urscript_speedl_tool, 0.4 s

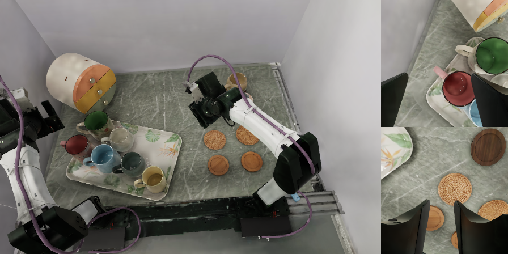R 40 732 457, -34 84 41, 74 -3 68, 34. L -522 651 389, -35 59 73, 90 0 43, 91. Camera 909, -2 87 50, 100 2 0

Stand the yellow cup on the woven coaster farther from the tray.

speedl(in_tool([0.006, -0.118, -0.002, 0.10, -0.04, -0.16]), a=5) # right
rq_move(160) # right
speedl(in_tool([0.000, 0.000, 0.000, 0.00, 0.00, 0.00]), a=5) # left
rq_move(3) # left
